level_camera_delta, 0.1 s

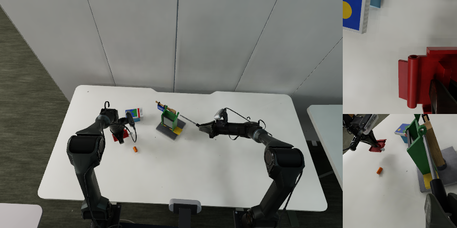R 173 865 464, -85 45 28, 49 49 73, 14. L -250 968 477, -2 99 10, 40 10 -91, 7. Camera 1042, 2 85 53, 100 -3 0

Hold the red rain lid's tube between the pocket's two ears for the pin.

R500497501501498500486 L525483519505511499493
